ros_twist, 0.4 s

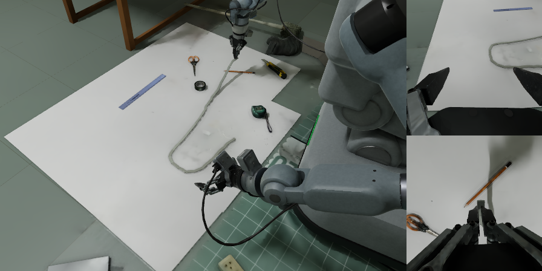R 508 -441 101, 5 -4 -100, -93 37 -6, 6. L 299 342 228, 77 -20 -60, -25 -97 0, 101. Camera 56 864 1064, 29 -59 -75, -90 -44 0

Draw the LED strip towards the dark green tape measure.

right_twist: {linear: {x: -0.054, y: -0.071, z: 0.016}, angular: {x: 0.02, y: -0.04, z: -0.35}}
right_gripper: {position: 0.000}
left_twist: {linear: {x: 0.000, y: 0.000, z: 0.000}, angular: {x: 0.00, y: 0.00, z: 0.00}}
left_gripper: {position: 0.101}
